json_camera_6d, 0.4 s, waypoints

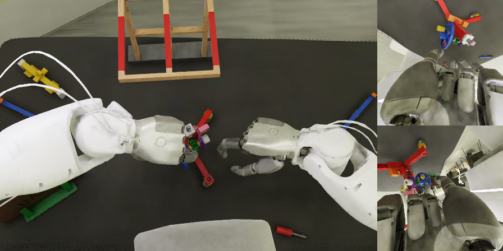R 94 82 871, -60 44 66, 57 82 -3, 26, tips -49 -73 197, -45 -105 196, -28 -73 100, -8 -77 94, 10 -85 84. L -27 56 826, 21 7 97, 97 -13 -20, 33, tips -51 72 195, -49 113 193, -28 77 99, -7 79 94, 11 85 83. Camera 1015, 0 -32 -95
{"right": {"position": [0.094, 0.082, 0.871], "rotation": [0.557, -0.361, 0.748, 0.571, 0.820, -0.030], "gripper": 0.026, "thumb": [-0.049, -0.073, 0.197], "index": [-0.045, -0.105, 0.196], "middle": [-0.028, -0.073, 0.100], "ring": [-0.008, -0.077, 0.094], "little": [0.010, -0.085, 0.084]}, "left": {"position": [-0.027, 0.056, 0.826], "rotation": [-0.116, -0.989, 0.097, 0.970, -0.133, -0.203], "gripper": 0.033, "thumb": [-0.051, 0.072, 0.195], "index": [-0.049, 0.113, 0.193], "middle": [-0.028, 0.077, 0.099], "ring": [-0.007, 0.079, 0.094], "little": [0.011, 0.085, 0.083]}}

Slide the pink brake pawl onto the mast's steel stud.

{"right": {"position": [0.088, 0.116, 0.889], "rotation": [0.432, -0.700, 0.569, 0.790, 0.598, 0.136], "gripper": 0.032, "thumb": [-0.050, -0.071, 0.197], "index": [-0.046, -0.107, 0.197], "middle": [-0.028, -0.073, 0.099], "ring": [-0.008, -0.077, 0.094], "little": [0.010, -0.085, 0.084]}, "left": {"position": [-0.041, 0.048, 0.822], "rotation": [-0.128, -0.990, 0.066, 0.962, -0.140, -0.233], "gripper": 0.036, "thumb": [-0.050, 0.072, 0.195], "index": [-0.049, 0.113, 0.193], "middle": [-0.028, 0.077, 0.099], "ring": [-0.007, 0.079, 0.094], "little": [0.011, 0.085, 0.083]}}
